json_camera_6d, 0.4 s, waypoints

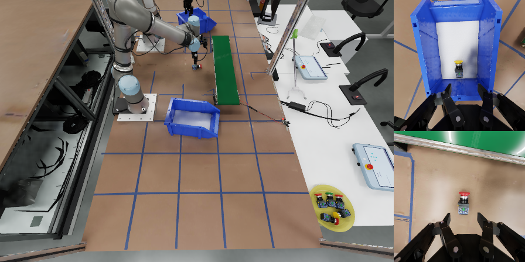R -20 -568 1388, 0 49 87, 19 86 -48, 70. L -81 -1050 1563, -7 52 85, 48 77 -43, 70. Camera 1016, 0 -49 -87
{"right": {"position": [-0.020, -0.568, 1.388], "rotation": [0.981, -0.168, 0.095, 0.192, 0.858, -0.477], "gripper": 0.070}, "left": {"position": [-0.081, -1.050, 1.563], "rotation": [0.875, -0.374, 0.308, 0.479, 0.765, -0.430], "gripper": 0.070}}

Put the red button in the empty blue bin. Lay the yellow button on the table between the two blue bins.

{"right": {"position": [-0.020, -0.568, 1.388], "rotation": [0.981, -0.168, 0.094, 0.193, 0.858, -0.477], "gripper": 0.070}, "left": {"position": [-0.085, -1.049, 1.608], "rotation": [0.869, -0.381, 0.317, 0.489, 0.761, -0.427], "gripper": 0.070}}
